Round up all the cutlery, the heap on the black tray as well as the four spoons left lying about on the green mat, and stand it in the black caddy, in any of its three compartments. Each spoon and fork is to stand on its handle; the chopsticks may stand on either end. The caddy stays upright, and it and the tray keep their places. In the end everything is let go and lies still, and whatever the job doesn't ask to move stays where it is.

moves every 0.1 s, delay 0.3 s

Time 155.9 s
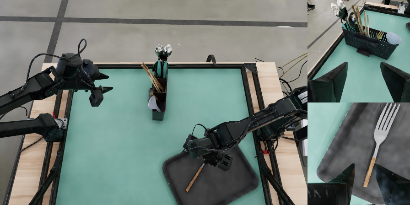C565 R548741298485598484585505448030 L457702364574558533540501408050

R506502498500505497500
R504500499500503498500
hold
hold
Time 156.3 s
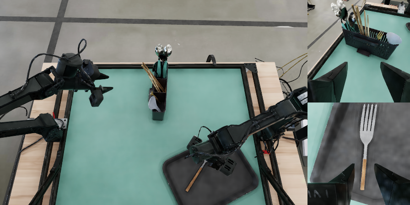C565 R552741296490598485580499440030 L457702364574558533540501408050

hold
hold
hold
hold
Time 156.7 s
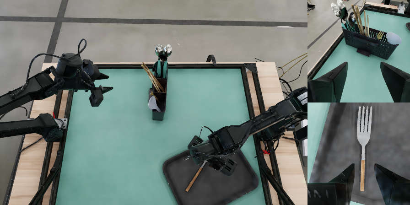C565 R553741296491599486579498439030 L457702364574558533540501408050

hold
R500506499
R498512497
R498516497
R499513498
R499512499
R499513498
R499513498
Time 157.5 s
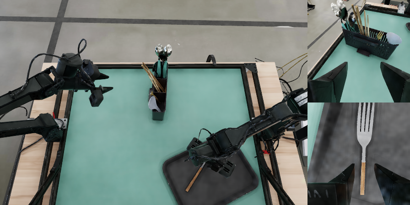C565 R553746295491599485579498439030 L457702364574558533540501408050

R499511499
R499510499
R500506499
R500504500
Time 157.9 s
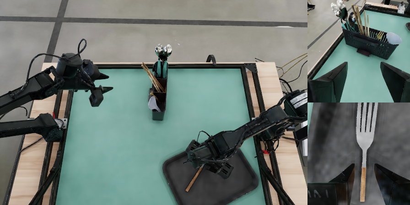C565 R552750294491599485579498439030 L457702364574558533540501408050

R500504500
R500503500500499500470
R500501500500500500470
R501501500500500500482
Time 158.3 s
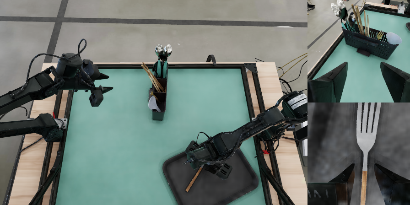C565 R552753294491599485579498439030 L457702364574558533540501408050

R501501500500500500495
R501501501500500499495
R501501500500500499495
R500494500
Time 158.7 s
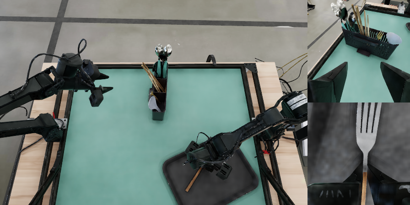C565 R552753294491598485579498439006 L457702364574558533540501408050

R500489499
R500485501
R501485500
R500486500
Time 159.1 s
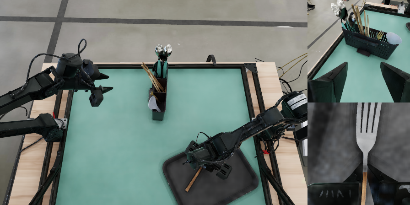C565 R552752294491599486579498439006 L457702364574558533540501408050

R500492500
R500497500
hold
hold
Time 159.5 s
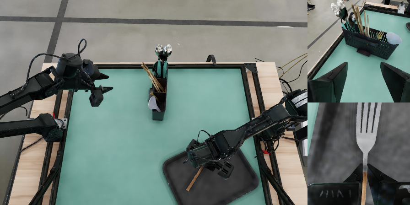C565 R552747294491599486579498439006 L457702364574558533540501408050

hold
R499500500
R497499501500499502495
R495498502500496503495
R493497504501494504495
R490495505501493505495
R487494506501492506495
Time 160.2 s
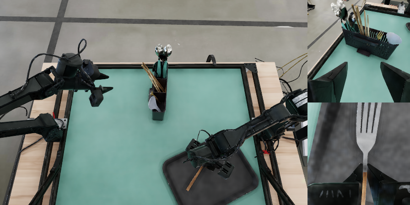C565 R551746294490598485580499440006 L457702364574558533540501408050

R486493508502491507495
R484492509503490509495
R483491511504488510495
R481490513505487510495
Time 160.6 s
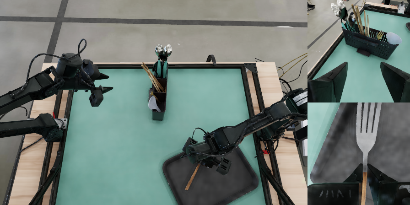C565 R547744296485598485585505448006 L457702364574558533540501408050

R480488515506487511495
R479486516507486512495
R478485518508485512495
R479485520509485512495
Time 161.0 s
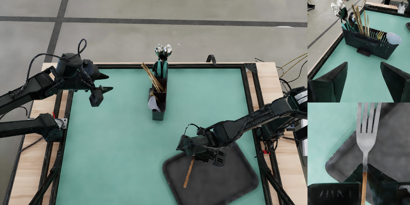C565 R540741301474596487591520464006 L457702364574558533540501408050

R479483521511485513495
R479482522512485513495
R480481525514485512495
R480479527515486512495
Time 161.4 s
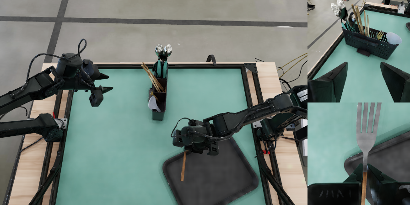C565 R531735309461591490592538486006 L457702364574558533540501408050

R481478528517486512495
R483478529518486512495
R485477530519487511495
R486476530520488510495
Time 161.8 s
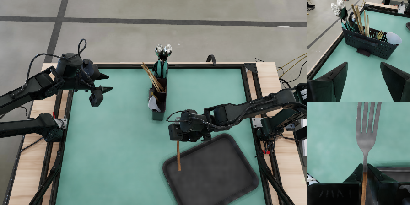C565 R522727318447585497584553514006 L457702364574558533540501408050

R487475531521489509495
R489475532522490508495
R491476531522491507495
R493476531522492506495
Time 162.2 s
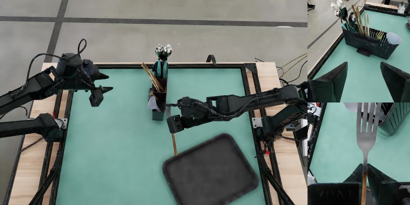C565 R515717330434575507570557543006 L457702364574558533540501408050

R495476531522492505495
R497475530522493505495
R498475528522495504495
R499477527521496503495
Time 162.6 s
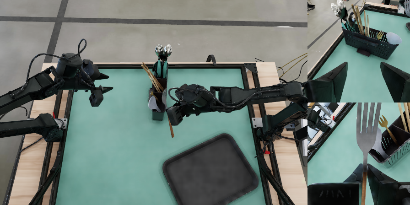C565 R512707342426565518557547567006 L457702364574558533540501408050

R500478526520496502495
R501479525519497501495
R502480522517498501495
R503482519516498500495
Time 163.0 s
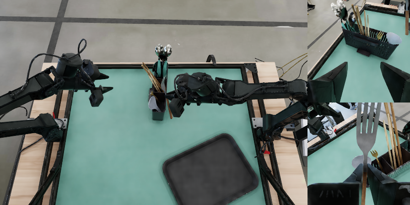C565 R511698352421553529549528583006 L457702364574558533540501408050

R503485517514499500495
R503487515513499500495
R503489513510499500495
R503491510508500500495
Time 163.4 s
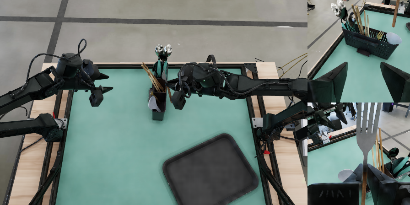C565 R511690360419545537545508589006 L457702364574558533540501408050

R502494507506500499495
R500496503504500499495
R500498501
hold
